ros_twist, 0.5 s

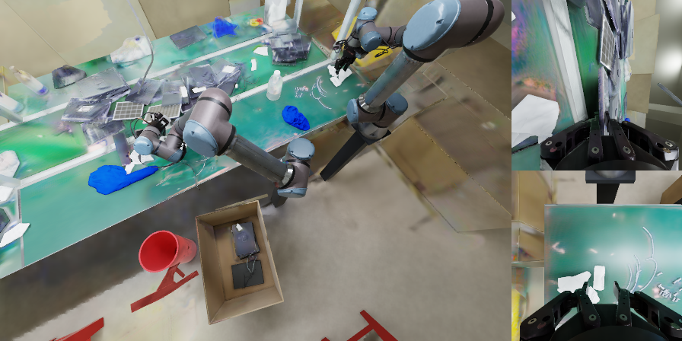R 392 -303 873, 0 0 -100, 0 100 0, 55. L 571 785 849, 81 -29 -50, 49 -13 86, 16. Camera -263 629 1728, 34 -17 -93, -46 -89 0

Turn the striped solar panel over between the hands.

right_twist: {linear: {x: 0.000, y: 0.000, z: 0.000}, angular: {x: 0.00, y: 0.00, z: 0.00}}
right_gripper: {position: 0.055}
left_twist: {linear: {x: -0.031, y: 0.010, z: 0.046}, angular: {x: 0.00, y: 0.00, z: 0.00}}
left_gripper: {position: 0.000}
